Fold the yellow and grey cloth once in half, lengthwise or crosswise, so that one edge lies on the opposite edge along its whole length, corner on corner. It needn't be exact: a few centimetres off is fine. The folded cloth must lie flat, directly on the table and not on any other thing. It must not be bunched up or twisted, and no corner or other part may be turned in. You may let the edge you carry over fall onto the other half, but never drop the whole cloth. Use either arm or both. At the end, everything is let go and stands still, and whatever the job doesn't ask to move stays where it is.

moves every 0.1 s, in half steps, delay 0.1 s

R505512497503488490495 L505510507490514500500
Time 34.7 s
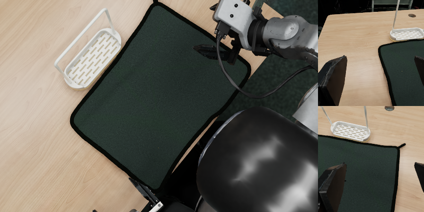C579 R526702325426561530539501592080e594681289 L483705247436531571574499567080e545672187

R511524492504474482495 L508522511482528498500
R516534491507466475493 L514530512474538499491
R517534493507466475495 L515532511473538497491
R517534493507466475493 L517532510473538497491
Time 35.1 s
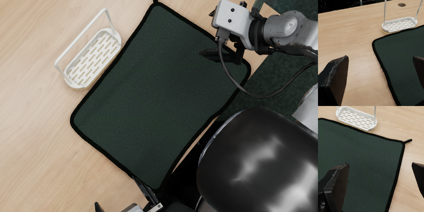C579 R528707322430569518521496598072e596675292 L485709250452540578586506551072e539673184

R520534493508466473495 L517532510473538497495
R521534492508464473493 L517534510472538498494
R523534491509464474495 L519534509472538498495
R521532492507464475493 L520534508472538498493
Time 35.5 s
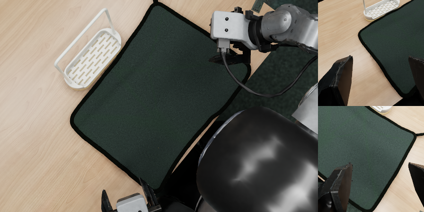C579 R532713320440579506497491600063e598669298 L487714253471552580596511527064e529676181

R524534493507464475495 L523534508470538496495
R524534493509464474493 L526534509472538498493
R524534493509464474495 L526534506470536496495
R526532491509464474493 L526536506470536496493
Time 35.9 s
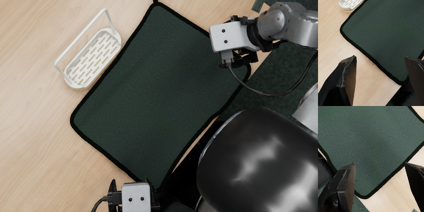C579 R536719318452588496474490596055e597664303 L492719255491565575599513501055e517678182

R529534492509464474495 L528536505470538496495
R530534491510464473493 L530536504472538498494
R532534490510464473495 L531536502470538496500
R534536488509464471493 L531538502470536496493
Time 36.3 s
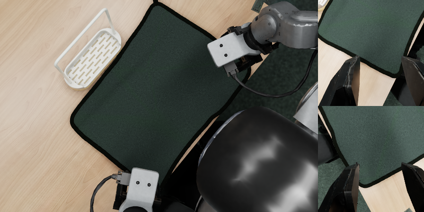C579 R540724316468594490452492587047e594661307 L496724258509576565596510475047e505681186

R535536490508464473495 L530538501469538498495
R536534492509466474493 L530538498470534499493
R534528493508470477495 L525534494473530500495
R527522496508474480500 L523528494477524499500
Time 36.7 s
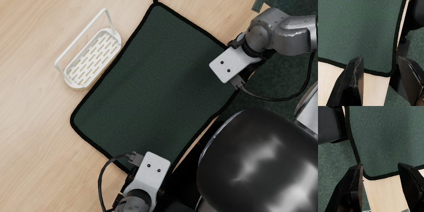C579 R545730313484598488434498575038e591661309 L502729259523584549588503453038e496684193

R517512503506484488500 L511518495486514500500
R515510504506488491495 L506514498488510501495
R514510502506488491495 L503512500491510501495
R514512502506486488500 L502512503491512501500
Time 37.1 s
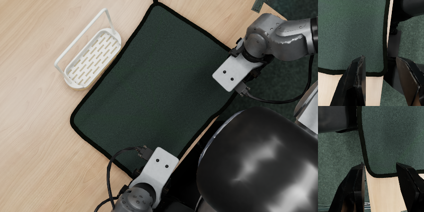C579 R548732312491599488427502569034e590662310 L505732259528587540583499444033e492685198

R512512504506486491500 L504512502491512501500
R512512504506488491500 L503510505490512503500
R512508504506488491500 L501510504492510503500
R505504507505492494500 L497508502494504502500
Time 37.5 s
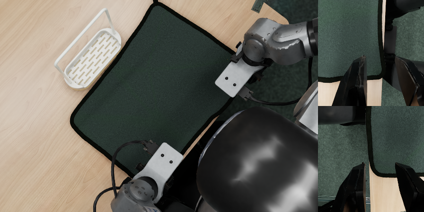C579 R550734311498599489422505563034e589663311 L507733260532589533578495438033e490686202

R503502508505498497500 L494504502
R500500507 L491500504
R500498510 L489498505
R500498510 L487498506
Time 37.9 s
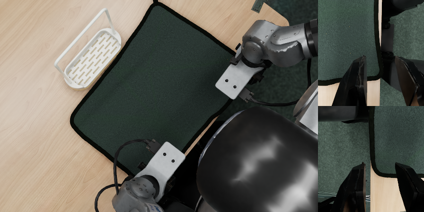C579 R550734311499599489422506562034e588663311 L508734259533589531578493438033e489686203

R499498508 L489498505
R500498507 L491498504
R499498506 L492498503
R500498503 L495498503
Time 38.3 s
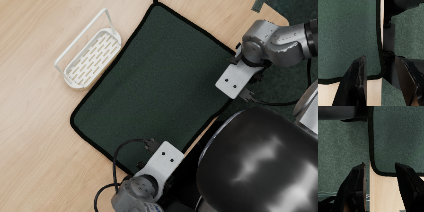C579 R550734311499600490422505562034e588663311 L507734260531590531578494438033e489686203

hold
hold
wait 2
R507522495 L507522495
R511538492 L512538489
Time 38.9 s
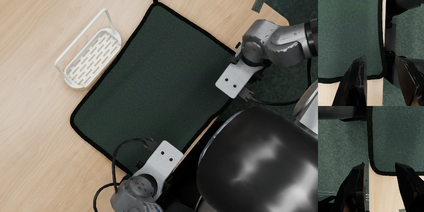C579 R550735312499600491422505562034e588664311 L507735260531590531578495438033e490686203

R515548490 L517546486
R514542488 L516538488
R509526491 L511522495
R507522493 L509520496
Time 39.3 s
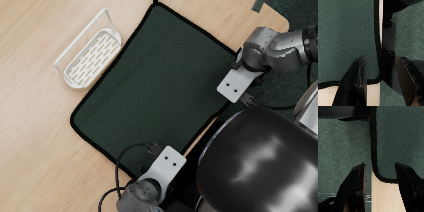C579 R552741311499600492422505563034e588667309 L508741258530590531579495438033e492687201

R507522493 L508520494
R506524491 L510522493
R504520492 L508520494
R504520492 L509520496
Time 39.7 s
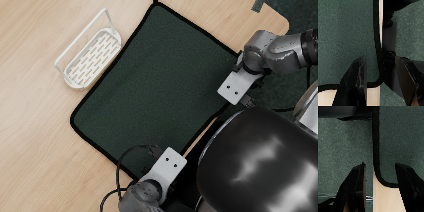C579 R553744310499600492422505563034e588669309 L509744258530590532579495438033e493688201

R503520493 L510520493
R503520493 L510518493
R501514494 L508512494
R501508494 L509506496
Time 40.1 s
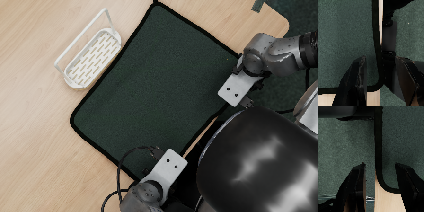C579 R553747310500600492422505563034e587670308 L509747257530590532579495438033e494688201

R501504494 L509504496
R498504494 L509502496
R500504493 L508502497
R501502494 L508502497
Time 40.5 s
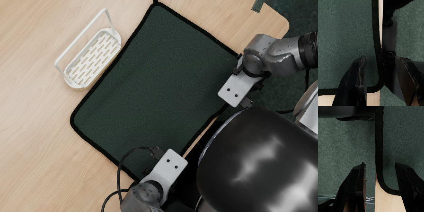C579 R553747310500600491422505563034e587671308 L509747257530590531578495438033e494688201

L506502498
L504502499
L502500499
hold
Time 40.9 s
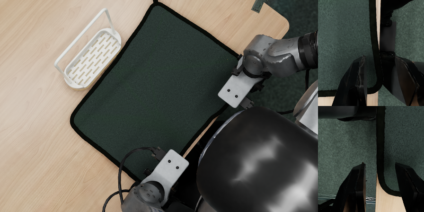C579 R553747309499600491422505562034e587671308 L510747257531590531578495438033e494689201

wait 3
R500506500 L502506499
R500512500 L500512500
R502516503 L499516498
R501514504 L502514499
R501512504 L501512502
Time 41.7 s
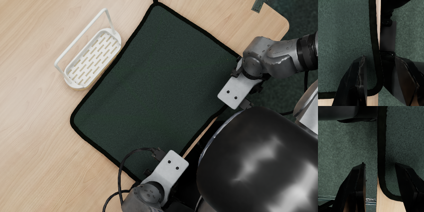C579 R553750309499600491422506562034e587672307 L510749257531590531578495438033e495689201

R500506503500498500466 L501508502500500500467
R500504503500500500466 L503506500500500500467
R505504497499500498482 L504504495497500500482
R503504498500502500491 L498504497498500501491
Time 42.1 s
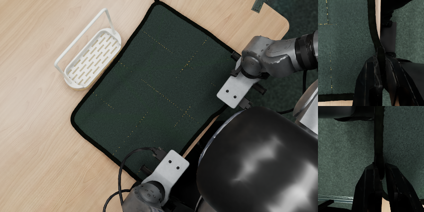C579 R553750310499600491422505562009e586672307 L510750257531589532578495437009e495689201

R503502498499500498491 L498504497498500501491
R503502498499500498491 L498504497498500501491
R503502498 L499502498
hold
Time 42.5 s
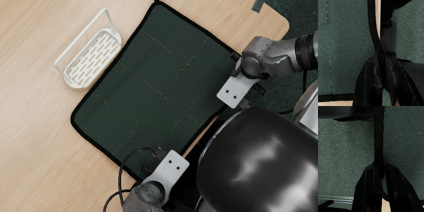C579 R553750310499600491422504562009e586672307 L510750257531590532578495437009e495689201

hold
hold
hold
R500478497500500500508 L500478500500500500508
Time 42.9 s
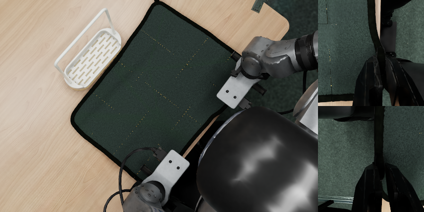C579 R553750310499600491422504562009e587671308 L510750257531590532578495437009e495689201

R499456496 L500456500
R496414498 L501416504
R491386504 L500386510
R486370505 L495370511
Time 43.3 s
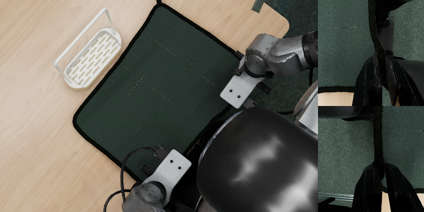C579 R554739309500600491421506561010e589665309 L511739257532590530577494437010e492687202

R481368504 L493368507
R469378512 L484382512
R461388518 L476396515
R452420532503502508500 L462424529506494505500
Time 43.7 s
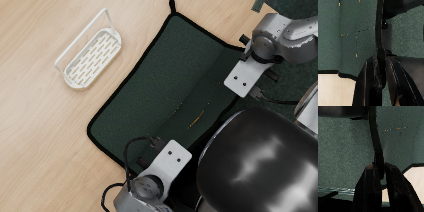C579 R551718310500600490421506562010e590652312 L508718259532590530577493437010e485685209

R446444538508500511500 L455446534511496512500
R447468543510500515500 L457474533510500510500
R451480542512500514500 L452484536511500512500
R466488532509500509500 L467490526507502507500
